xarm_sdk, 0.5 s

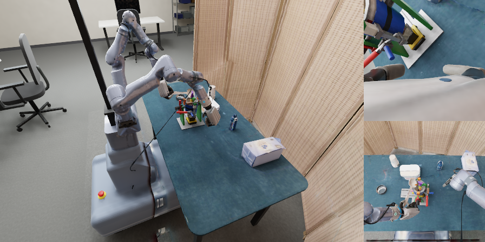R 486 -167 162, -5 71 -70, 64 -52 -56, 56, tips -11 100 121, -24 146 135, -28 82 82, -48 88 81, -64 89 70. L 331 103 239, 80 30 -52, -26 -60 -75, 19, tips -17 108 103, -2 127 134, 8 89 66, 27 85 67, 45 85 61. Camera 66 -923 873, 24 73 -65, 95 -32 -1
right.set_servo_cartesian([486.0, -166.7, 162.3, -141.3, -25.5, 32.1])
right.set_gripper_position(459)
right.move_thumb(-11.5, 100.1, 120.6)
right.move_index(-24.2, 146.1, 135.0)
right.move_middle(-28.0, 81.9, 82.0)
right.move_ring(-47.9, 87.6, 81.0)
right.move_little(-64.2, 89.4, 69.9)
left.set_servo_cartesian([330.8, 102.8, 238.7, -124.5, -23.9, -53.9])
left.set_gripper_position(162)
left.move_thumb(-17.1, 108.4, 103.3)
left.move_index(-2.1, 127.0, 133.8)
left.move_middle(8.2, 88.7, 66.4)
left.move_ring(27.2, 85.5, 67.2)
left.move_little(45.0, 84.7, 60.8)

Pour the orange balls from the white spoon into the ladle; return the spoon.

right.set_servo_cartesian([486.0, -166.5, 162.3, -141.3, -25.5, 32.1])
right.set_gripper_position(515)
right.move_thumb(-11.4, 100.5, 120.2)
right.move_index(-24.2, 145.5, 135.0)
left.set_servo_cartesian([329.6, 98.2, 239.3, -116.1, -17.3, -57.1])
left.set_gripper_position(0)
left.move_thumb(-17.0, 108.3, 103.6)
left.move_index(-2.1, 127.7, 134.0)
left.move_ring(27.2, 85.4, 67.3)
